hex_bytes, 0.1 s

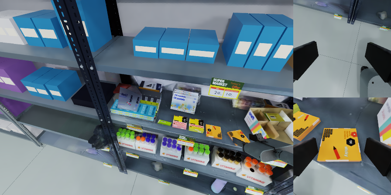R 486 654 397, -13 62 77, 98 -1 17, 88. L -398 957 172, 1 90 43, 100 1 -4, 88. Base. Camera 680, -2 67 75, 100 2 0

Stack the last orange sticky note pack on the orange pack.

7EC7FE805800800800001800800800800800800012800800800
